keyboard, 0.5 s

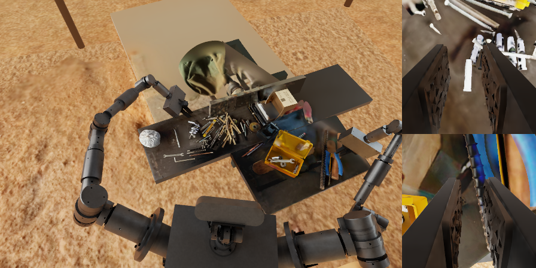R 669 1097 584, -23 96 14, 83 27 -49, 12. L -70 1152 856, 60 79 -11, -22 3 -98, 20. Camera 1240, 0 85 53, 100 0 0

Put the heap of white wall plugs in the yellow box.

L> d2 f18 i1 e1
